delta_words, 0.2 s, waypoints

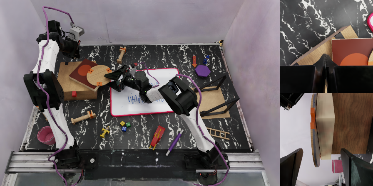R -161 814 565, -90 2 43, 1 100 -2, 69. L -328 768 687, 33 77 55, 86 0 -52, 0. Camera 930, 1 86 51, 100 -1 0

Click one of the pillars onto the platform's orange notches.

R left 4 up 8 away 3 tipaway 1 tipleft 1 L right 0 tipaway 0
